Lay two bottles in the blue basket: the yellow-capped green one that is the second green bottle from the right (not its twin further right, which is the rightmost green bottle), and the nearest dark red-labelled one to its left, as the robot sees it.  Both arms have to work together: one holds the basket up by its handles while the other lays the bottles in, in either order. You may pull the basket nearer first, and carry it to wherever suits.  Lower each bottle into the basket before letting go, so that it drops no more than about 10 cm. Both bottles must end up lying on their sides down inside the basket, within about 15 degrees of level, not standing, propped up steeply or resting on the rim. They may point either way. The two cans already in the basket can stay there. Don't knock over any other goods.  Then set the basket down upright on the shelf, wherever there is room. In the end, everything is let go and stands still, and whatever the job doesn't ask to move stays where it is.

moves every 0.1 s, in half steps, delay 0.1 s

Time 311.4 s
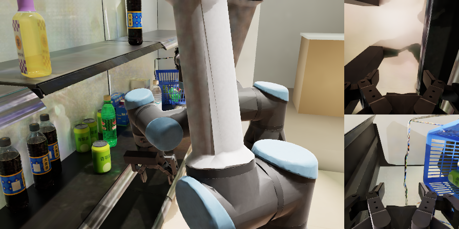C521 R503575715480507598501600493060 L488629441514597520404509525076

done
